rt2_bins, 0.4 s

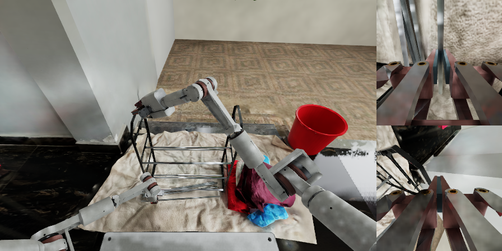R 642 209 596, 43 70 -57, 30 49 82, 0. L 525 184 49, 11 0 -99, -99 -6 -11, 8. Base. Camera 113 1 1051, 71 0 -71, 0 -100 0

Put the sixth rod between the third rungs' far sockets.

0 128 128 128 128 128 128 255 124 128 145 128 128 127 255 128 128 128
